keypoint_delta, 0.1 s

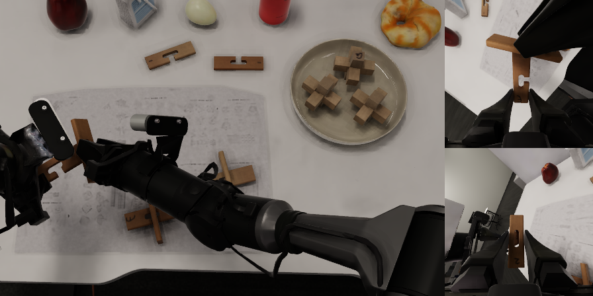R -168 676 267, -80 32 51, 52 79 32, 27. L -248 695 231, 6 98 21, 52 15 -84, 27. Camera 859, 1 93 37, 100 -1 0

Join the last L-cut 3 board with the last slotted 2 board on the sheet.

R502510502505507501492489494 L500500500493498510506502489
